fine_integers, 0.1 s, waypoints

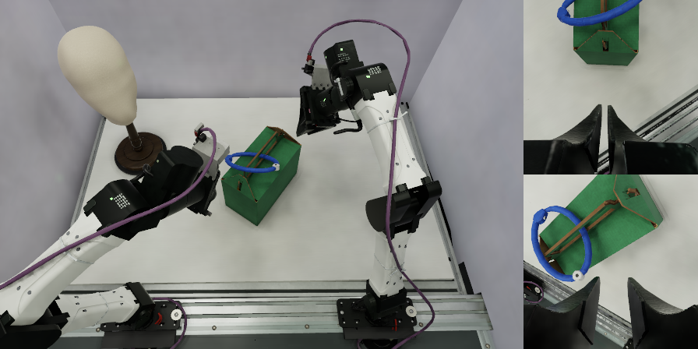R 394 -119 287, 36 45 -82, 32 -88 -35, 30. L 211 104 291, 64 -43 -64, -56 -83 -1, 6. Camera -154 3 952, 53 -1 -85, -1 -100 1
39443,-11868,28723,-26265,-3362,-5999,2984,21088,10441,29080,25274,-7767,11867,638

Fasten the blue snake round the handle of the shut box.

40174,-13164,28587,-26643,-3042,-6324,2982,21061,10451,29054,25261,-7761,11882,4000
